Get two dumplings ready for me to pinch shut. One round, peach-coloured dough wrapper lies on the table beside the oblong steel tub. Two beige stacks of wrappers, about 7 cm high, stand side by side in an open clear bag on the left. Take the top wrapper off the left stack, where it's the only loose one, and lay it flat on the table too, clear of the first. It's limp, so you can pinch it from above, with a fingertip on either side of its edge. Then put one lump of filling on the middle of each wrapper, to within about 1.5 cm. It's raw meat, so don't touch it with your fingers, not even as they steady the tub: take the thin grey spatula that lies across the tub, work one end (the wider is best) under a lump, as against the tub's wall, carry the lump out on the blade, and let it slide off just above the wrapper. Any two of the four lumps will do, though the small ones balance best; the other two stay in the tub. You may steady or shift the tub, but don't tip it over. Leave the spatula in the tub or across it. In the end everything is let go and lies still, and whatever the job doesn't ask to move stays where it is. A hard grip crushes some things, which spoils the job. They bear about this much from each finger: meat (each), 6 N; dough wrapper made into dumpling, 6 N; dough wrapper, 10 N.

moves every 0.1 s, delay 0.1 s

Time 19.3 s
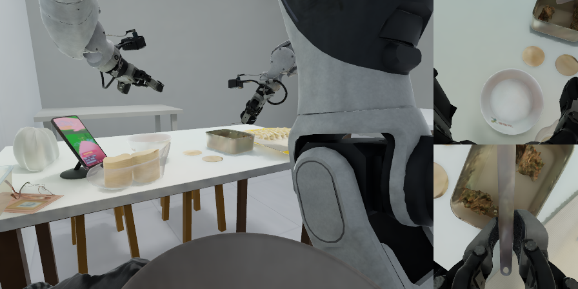C513 R525537487449584517541506591016e621445501 L447507458541549577588502452119e452449342

R498497490497517494500
R498497491497517495500
R498497492496518495500
R501496500499519492500e448447493
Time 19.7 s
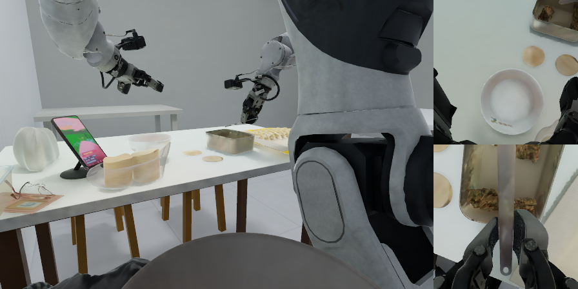C513 R525537482461589522562508578016e612446500 L447507458541549577588502452119e452449342

R501495503499520491500e452455488
R500496504497517490500e462467488
R499497504495513490500e473477489
R496500506491507491500
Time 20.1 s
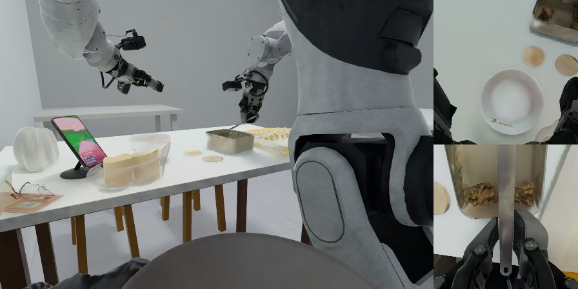C513 R527536481478595523580503560016e597432497 L447507458541549577588502452119e452449342

R497503505488503490500
R497504509488502490500
R496505508487500490500e474483484
R496512511489500492500e472491483
